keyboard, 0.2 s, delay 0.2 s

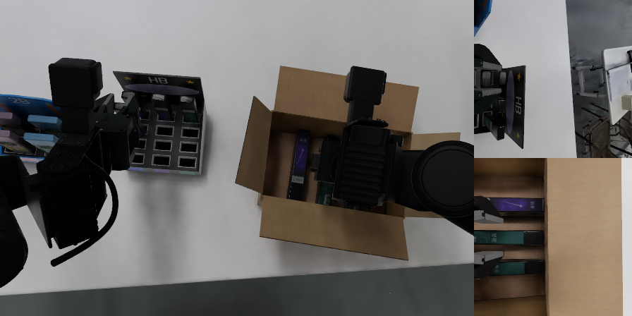R 157 719 159, 4 98 19, 99 0 -17, 35. L -163 626 226, 5 70 71, 100 0 -7, 23. Camera 803, 0 97 24, 100 0 0

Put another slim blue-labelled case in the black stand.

R> f5 x1 L> f4 w2 x13
